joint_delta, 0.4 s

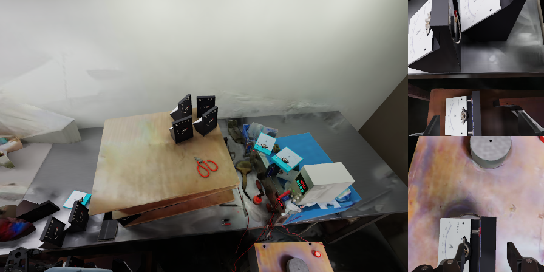R joints -165 -85 -144 -40 105 -84, 22 -469 45, 25 5 -97, 16 -99 -1, 51. L joints -11 -107 -117 -41 66 78, 342 614 75, 42 1 -91, 0 -100 -1, 88. Camera 144 5 1002, 67 -7 -74, -11 -99 0

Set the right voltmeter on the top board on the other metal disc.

R508560526417501510501 L500500500500500500501
